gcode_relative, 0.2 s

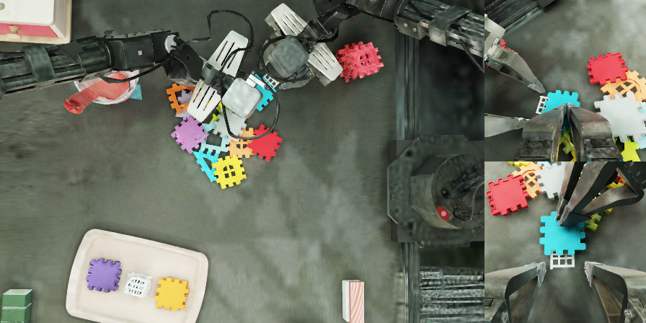R 209 -165 12, -38 41 -83, 72 70 2, 44. L 169 -124 23, -18 -71 -69, -83 48 -29, 0. Camera 13 3 840, 4 -13 -99, 0 -99 13

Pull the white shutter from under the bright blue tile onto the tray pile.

T1 G91 G1 X0.0 Y0.0 Z0.0 A-0.1 B0.1 C-0.2 S38.7
T2 G91 G1 X-0.2 Y0.1 Z0.9
